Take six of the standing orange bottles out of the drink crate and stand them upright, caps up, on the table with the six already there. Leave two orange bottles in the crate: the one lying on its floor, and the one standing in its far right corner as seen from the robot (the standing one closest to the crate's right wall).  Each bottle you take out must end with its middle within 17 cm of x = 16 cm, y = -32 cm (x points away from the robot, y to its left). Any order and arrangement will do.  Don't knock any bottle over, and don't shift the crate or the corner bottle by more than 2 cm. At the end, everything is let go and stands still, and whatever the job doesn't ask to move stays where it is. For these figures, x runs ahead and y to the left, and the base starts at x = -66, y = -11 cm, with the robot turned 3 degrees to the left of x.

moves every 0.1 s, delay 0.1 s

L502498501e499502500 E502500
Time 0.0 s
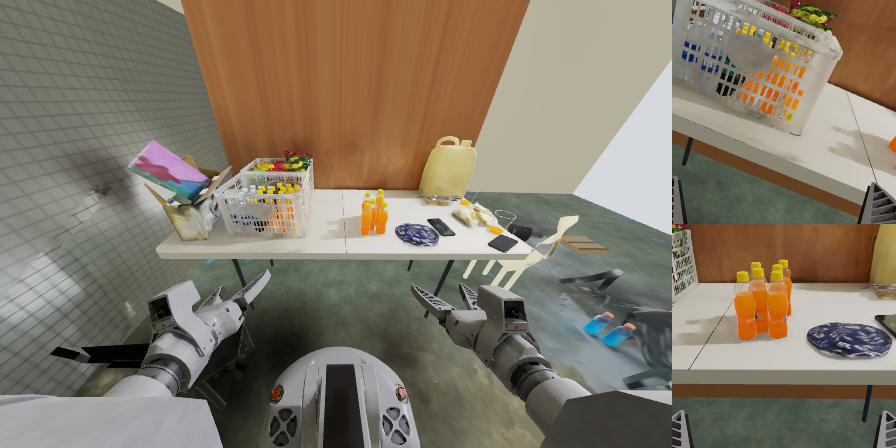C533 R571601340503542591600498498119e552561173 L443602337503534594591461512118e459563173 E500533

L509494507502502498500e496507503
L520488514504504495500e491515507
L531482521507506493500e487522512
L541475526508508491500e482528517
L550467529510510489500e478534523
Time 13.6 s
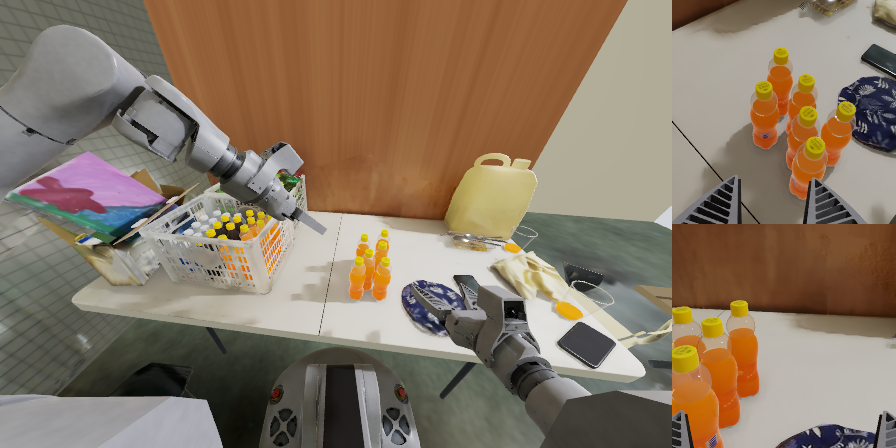C533 R568602339502542591600498499119e551562172 L484573358550578537565494424044e383518279 E500533

L464496518498493505500
L464501515496492505500
L464497515497491505500
L465492516498490504500
L465492516498490504500
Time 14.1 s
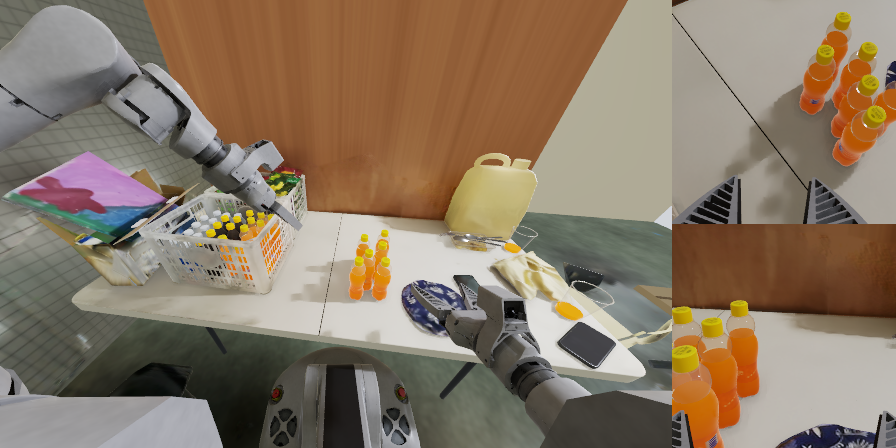C533 R568602339502542591600498499119e551562172 L468575364539584537574495433044e383510278 E500533

L464493515498489503500
L464491514498488503500
L464495512497488503500
L465493512498489503500
L465493511498489502500
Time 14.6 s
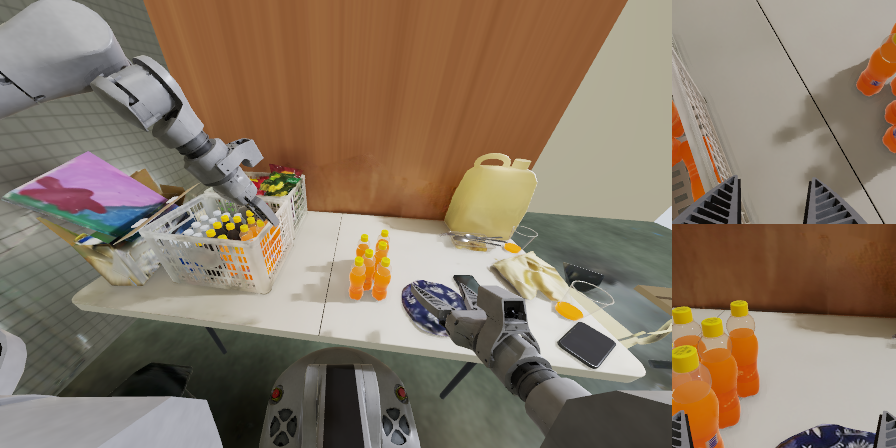C533 R568602339502542591600498499119e551562172 L450577369526589537586496450044e384501277 E500533

L465494510498488502500
L465495509498488502500
L465497508498488501500
L465499507497489501500
L467500505497491500500e502487495
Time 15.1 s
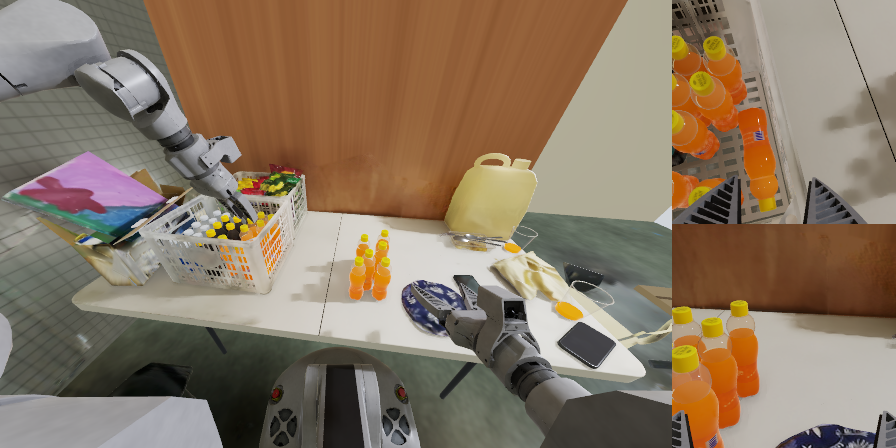C533 R568602339502542591600498499119e551562172 L432577372515592535595497468044e385497276 E500533

L473493507500493500500
L478491507501494501500
L486497503500496501500
L490498501
L490499500499498500500
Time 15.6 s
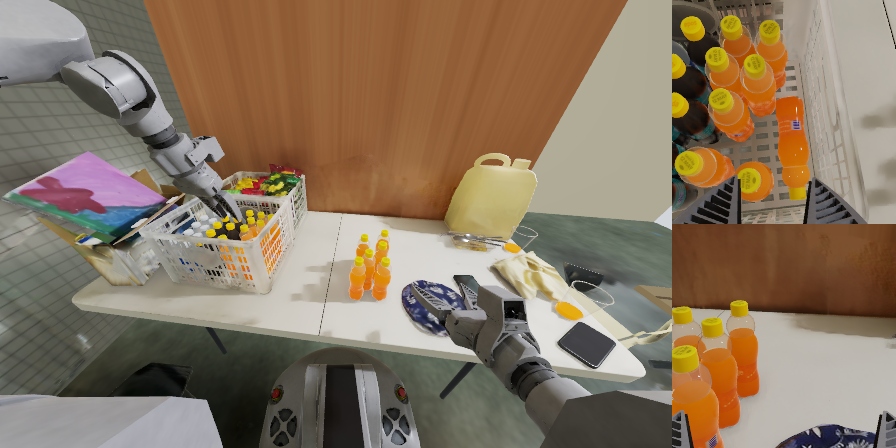C533 R567600343502542591600498499119e550560176 L418576376510593534598497479044e384491278 E500533

L489495503
L492496503500498500500
L493497502
L494498502
L494499501501499500500
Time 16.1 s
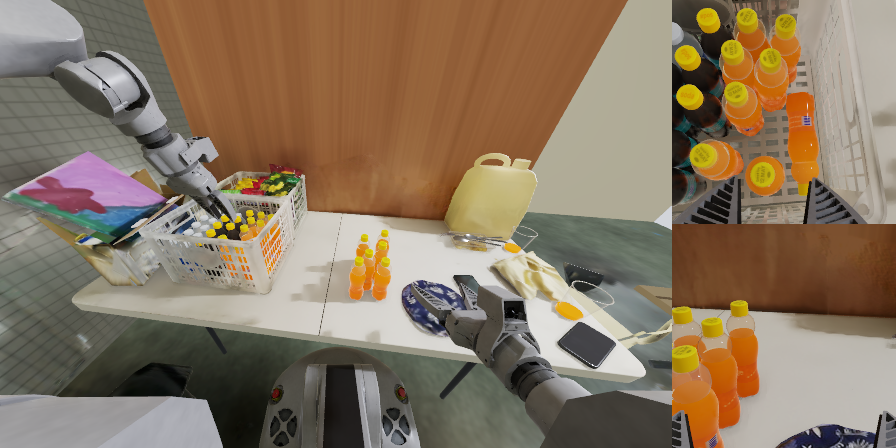C533 R567600343502542591600498499119e550560176 L414576377509594533598497481044e385488277 E500533

L494498501501498500500
L494499502
L498499501
Le503493500
Le503493500
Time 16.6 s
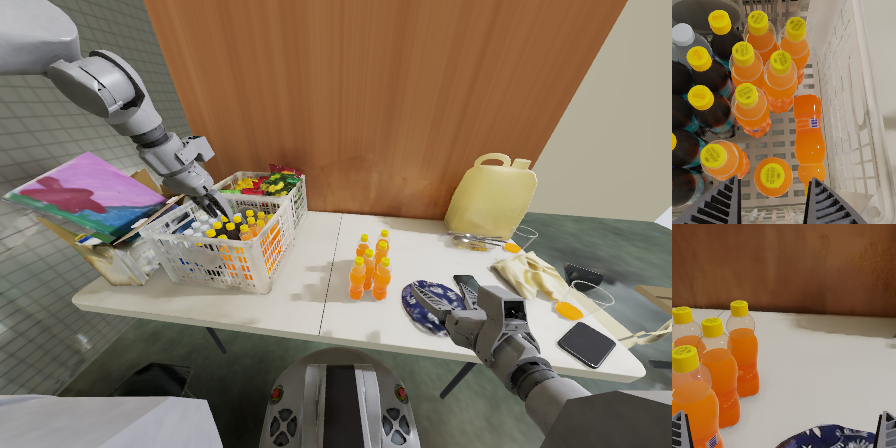C533 R567600343502542591600498499119e550560176 L412576377509594533598497483044e385488276 E500533

L501493504
L501496503
hold
hold
hold
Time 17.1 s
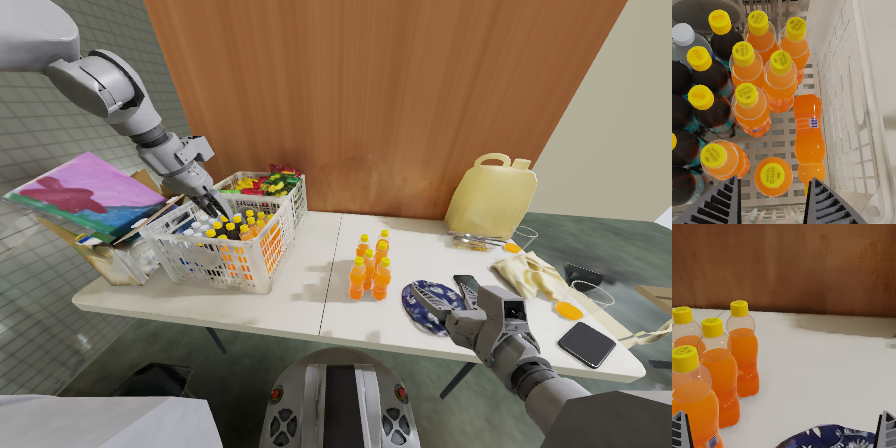C533 R567600343502542591600498499119e550560176 L412575377509594534598497483044e386486277 E500533

L499511501498496500500
L499520503497492500500
L501522505497491500500
L502522505497491500500
L501528505497491500500e510495514
L501534505497490500500e510497516
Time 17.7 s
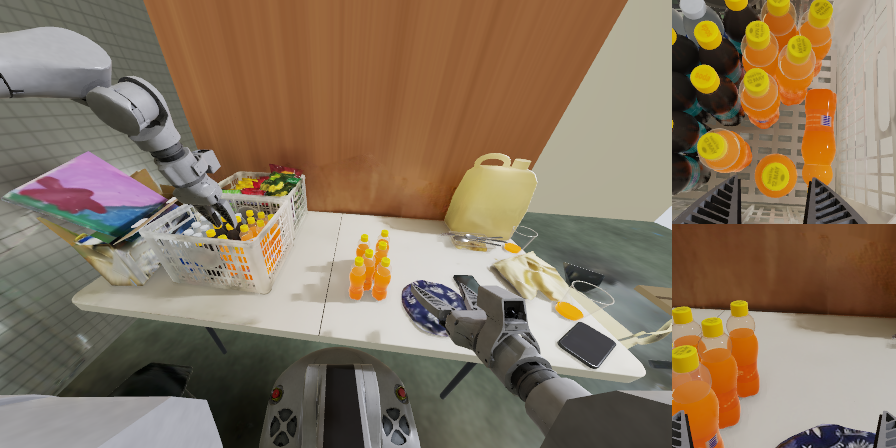C533 R567600343502542591600498499119e550560176 L411586378504595530600497496044e388486281 E500533

L503528507498491500500
L502525505498493500500
L501524501497495500500
L501515500498497500500
L501512499
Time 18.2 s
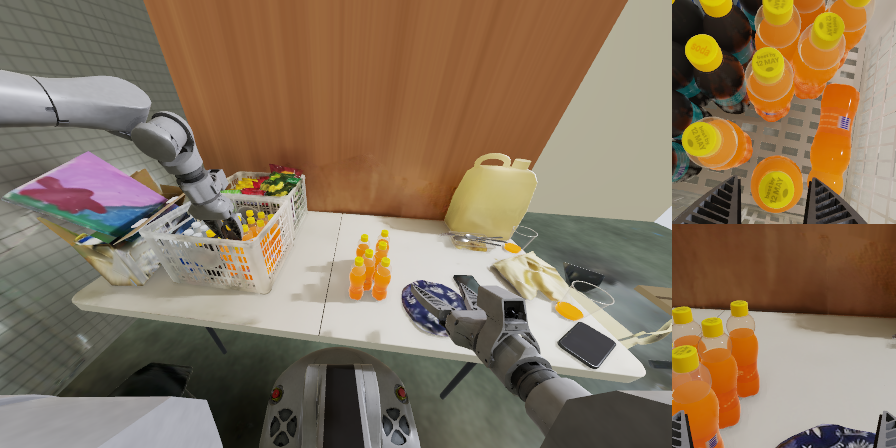C533 R567600343502542591600498499119e550560176 L411599381500596527600498509044e391486288 E500533

L501512500
L500513500
L500511500
L500508500
L500507500
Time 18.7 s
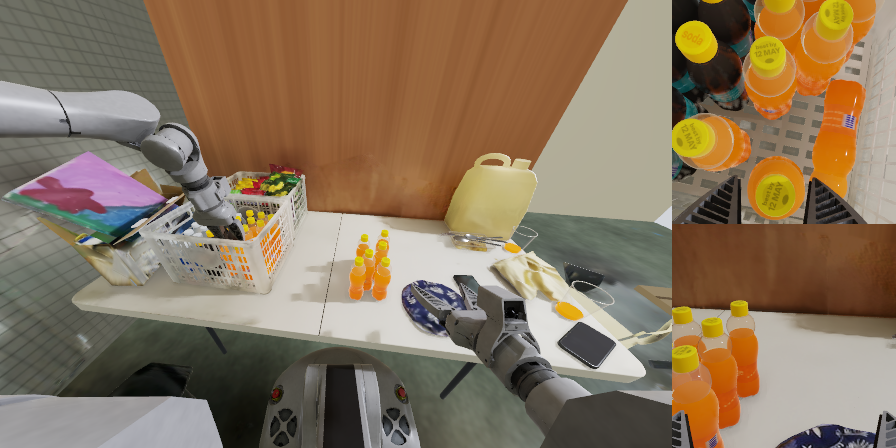C533 R567600343502542591600498499119e550560176 L412604381500596526600498510044e391488289 E500533

L500506500
L501506500
L501506500
L501505500
L500503500
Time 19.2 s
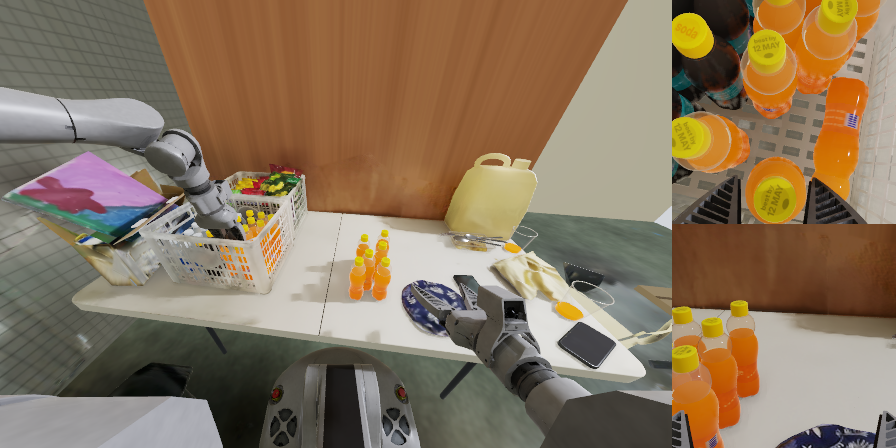C533 R568602339502542591600498499119e551562172 L413608378500596526600498509044e393491286 E500533

hold
hold
hold
hold
L500499500500500500460
L500499500500500500460
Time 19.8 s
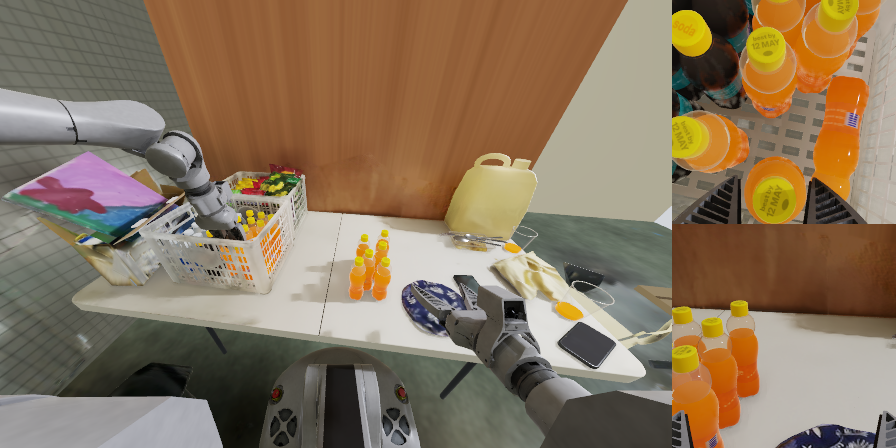C533 R568602339502542591600498499119e551562172 L413609378500596526600498509028e393491287 E500533

L500500500500500500473
L500500499500500500473
L500499499500500500473
L500491500
L500482500
L501462500
L501447501
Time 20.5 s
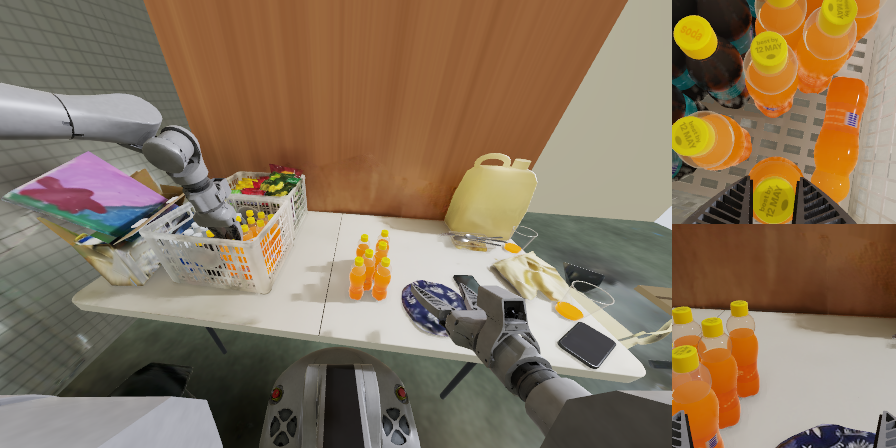C533 R568602339502542591600498499119e551562172 L413605377500597525600498509028e393489286 E500533

L501438503
L501436503
L503436496506500500490
L503437488511500500490
L511439483514500499490e483485442
